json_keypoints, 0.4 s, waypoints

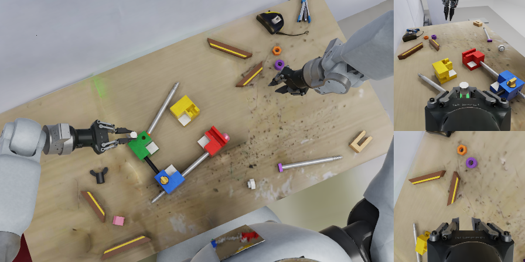R 395 -320 138, 28 27 -92, -78 -49 -38, 25. L 436 111 125, -18 -80 -57, -97 24 -4, 18. Camera 145 41 1239, 20 -9 -98, -42 -91 0
{"right": {"points": [361.7, -351.9, 249.2, 412.7, -308.6, 147.1, 377.2, -331.0, 129.9]}, "left": {"points": [457.9, 207.5, 193.3, 418.2, 115.7, 124.4, 454.7, 106.5, 125.9]}}

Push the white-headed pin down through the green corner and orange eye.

{"right": {"points": [361.5, -351.8, 249.1, 413.1, -308.2, 147.3, 376.7, -331.0, 129.7]}, "left": {"points": [459.3, 197.5, 188.8, 426.2, 100.5, 125.5, 445.6, 95.7, 125.9]}}
